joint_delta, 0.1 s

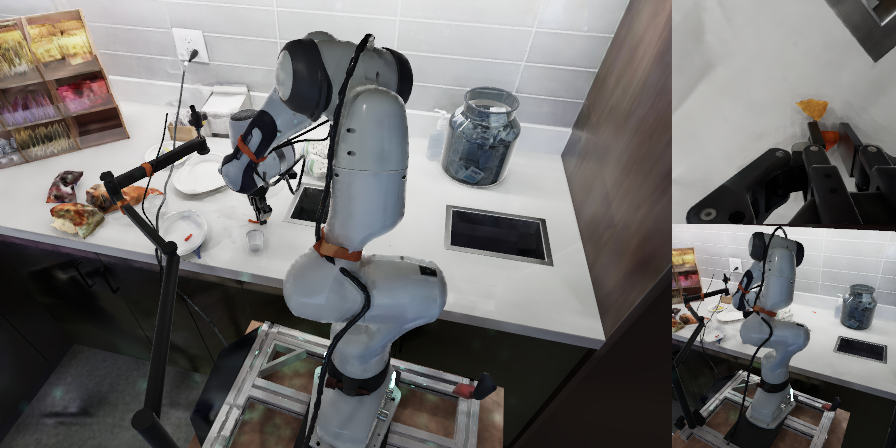R joints 14 29 29 -125 -27 149 -76, 387 395 15, 0 1 -100, -65 -76 0, 18. Camera -397 -75 877, 68 21 -71, 29 -96 0

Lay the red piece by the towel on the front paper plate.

R497496501495503503496500
